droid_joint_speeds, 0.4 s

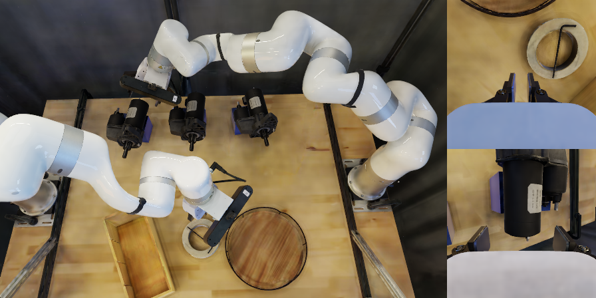R joints 152 -51 -176 115 20 42 -120, 284 186 146, -9 48 -87, 15 87 47, 82. L joints -22 23 14 71 -8 46 35, -83 -7 98, 1 -2 -100, -78 62 -2, 17. Camera -324 -67 998, 43 -1 -90, -4 -100 -1

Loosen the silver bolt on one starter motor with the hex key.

[0.00, -0.01, 0.00, 0.01, 0.00, 0.01, 0.01, 0.09, 0.04, 0.06, -0.03, 0.06, -0.03, 0.02, 0.05, 0.82]
